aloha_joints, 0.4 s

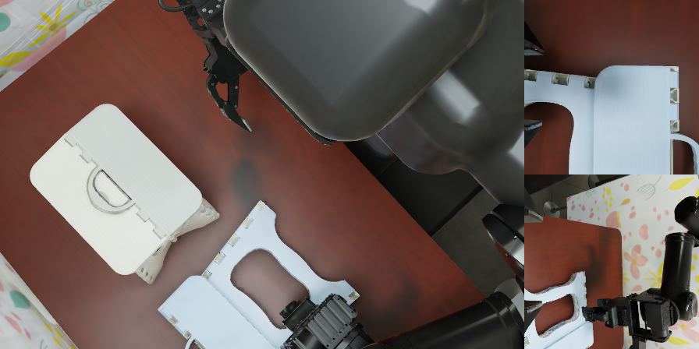R joints 73 -37 -6 -146 8 -2 53, 81 -87 257, 7 86 -51, 100 -7 0, 74. L joints 13 27 -13 -110 104 65 83, 245 194 72, 6 1 -100, 7 -100 -1, 62. Camera 260 99 1173, -12 -13 -98, -75 66 0
[0.235, 0.479, -0.231, -1.921, 1.813, 1.136, 1.448, 0.58, 1.268, -0.644, -0.107, -2.552, 0.133, -0.034, 0.929, 0.69]

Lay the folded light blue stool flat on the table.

[0.234, 0.482, -0.232, -1.926, 1.815, 1.136, 1.447, 0.57, 1.268, -0.644, -0.107, -2.552, 0.133, -0.034, 0.929, 0.69]
